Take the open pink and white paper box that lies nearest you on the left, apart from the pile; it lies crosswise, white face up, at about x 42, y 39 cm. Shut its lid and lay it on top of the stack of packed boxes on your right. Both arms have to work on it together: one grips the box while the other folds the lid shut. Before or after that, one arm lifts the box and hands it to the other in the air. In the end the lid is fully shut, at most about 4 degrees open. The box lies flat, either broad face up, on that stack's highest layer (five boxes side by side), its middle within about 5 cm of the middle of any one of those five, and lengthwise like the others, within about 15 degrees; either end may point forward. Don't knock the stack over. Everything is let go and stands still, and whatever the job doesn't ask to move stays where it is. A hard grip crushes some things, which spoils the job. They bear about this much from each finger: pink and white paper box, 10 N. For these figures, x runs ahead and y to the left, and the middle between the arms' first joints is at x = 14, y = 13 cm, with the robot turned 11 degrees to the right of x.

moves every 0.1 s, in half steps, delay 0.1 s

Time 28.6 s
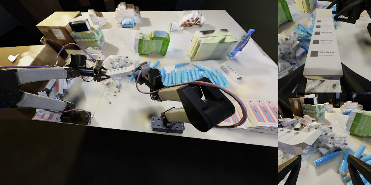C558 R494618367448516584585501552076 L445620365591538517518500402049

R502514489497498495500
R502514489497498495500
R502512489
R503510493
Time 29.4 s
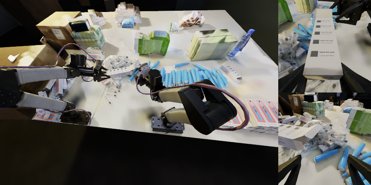C558 R494620365448519584585500553076 L445620365591538517518500402049

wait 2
R497494499497488492500
R496488498493474486500
R493478497490464478500
R486470497490456475500
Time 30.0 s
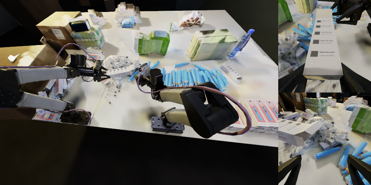C558 R495620365445523580582497558076 L445620365591538516518500402049

R480480489486450473500
R480496482481448469500
R483504478479448469500
R481502476480448470500
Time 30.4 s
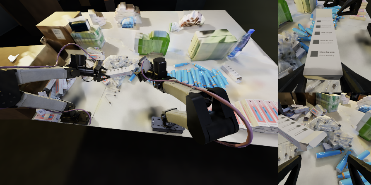C558 R494613366433533567568490573076 L445620365591538516518500402049

R486506476479448469500
R487506475477450470500
R491502472478450471500
R492500471478450471500
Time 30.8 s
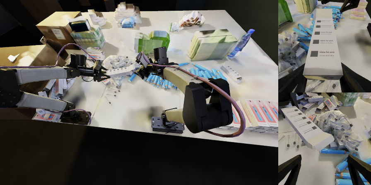C558 R492611366427546550550487586076 L445620365591538516518500402049

R495502467478450471500
R495500467478450471500
R498500465476450473500
R500498464476452473500
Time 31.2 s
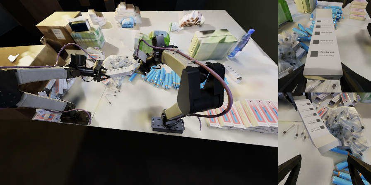C558 R491608366426561528524486596076 L445620365591538516518500402049

R500496461476452473500
R499496457474452472500
R502496457474452469500
R501500456473452468500
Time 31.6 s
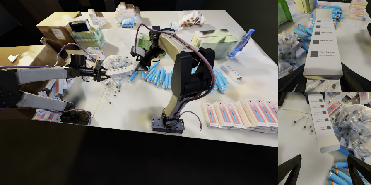C558 R491605366430571508501490599076 L445620365591538516518500402049

R507506457476466475500
R509510457479478483500
R512512460482490488500
R508508473484494491500
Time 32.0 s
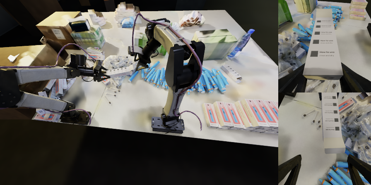C558 R490604364437578494485495599076 L445620365591538516518500402049

R504506481488496493500
R501504484489496495500
R499506488491498497500
R500504493493500497500
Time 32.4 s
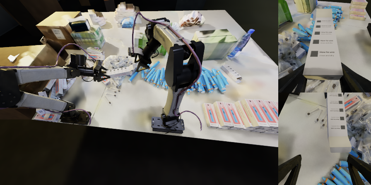C558 R491605361439579490483499598076 L445620365591538516518500402049

R501502497
R502500499
hold
hold
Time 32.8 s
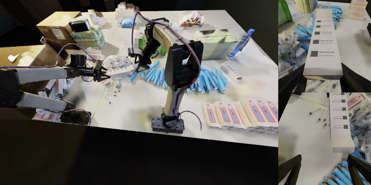C558 R491605361440579488482501598076 L445620365591538516518500402049

hold
R483510497501500497500
R466520492501500494500
R466534492501500494500
R476546497
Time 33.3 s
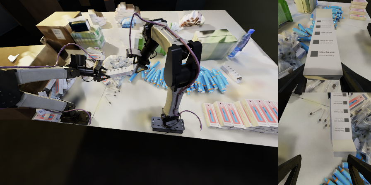C558 R488607359442580487480502598076 L445620365591538516518500402049

R495538506
R500526510506504501500
R513510513507504500500
R525502512506504501500
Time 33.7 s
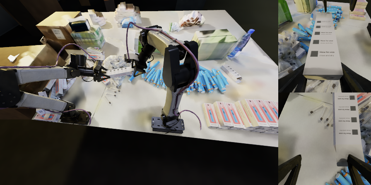C558 R486612358443581485480504598076 L445620365591538516518499402049

R540498512506502498500
R551496511505502494500
R551500507505500489500
R543502502505498487500
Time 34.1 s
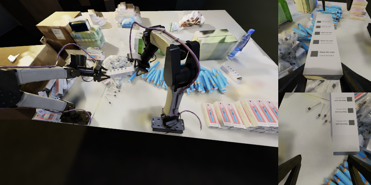C558 R491613361445582488482503598076 L445620365591538516518499402049

R530520501507498485500
R523538501506498484500
R510548500507498485500
R500550500507500488500
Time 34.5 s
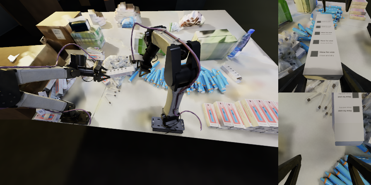C558 R495617361451586488482504598076 L445620365591538516518499402049

R484532501507500493500
R472514502508500497500
R468502503506502508500
R466498499501504516500
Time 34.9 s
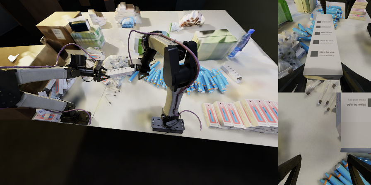C558 R492622360455588488480503598076 L445620365591538516518499402049

R469496497499504523500
R465490495498504528500
R468486495499502527500
R473484496501500523500
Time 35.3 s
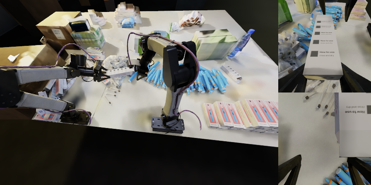C558 R489623360450586488482503598076 L445620365591538516518499402049

R496478501501500516500
R517474503502500513500
R524458503502500513500
R529444504502500511500
